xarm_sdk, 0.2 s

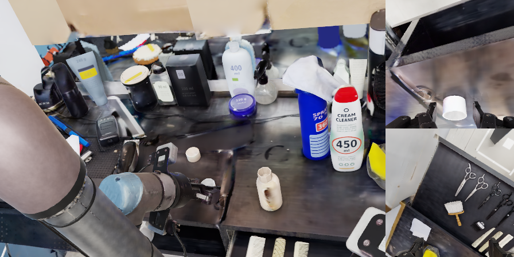R 358 -179 354, 40 8 -91, -71 66 -25, 88. L 589 355 21, 70 0 -71, 0 100 0, 54. Camera 87 -176 844, 53 54 -66, 54 -81 -23
right.set_servo_cartesian([358.5, -178.6, 353.5, -164.6, 18.7, -127.6])
right.set_gripper_position(850)
left.set_servo_cartesian([588.8, 355.2, 21.5, 180.0, 44.6, 179.8])
left.set_gripper_position(526)

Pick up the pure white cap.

right.set_servo_cartesian([366.1, -157.7, 345.3, -162.9, 20.8, -122.7])
left.set_servo_cartesian([593.0, 354.7, 18.5, 180.0, 44.7, 179.8])
left.set_gripper_position(524)
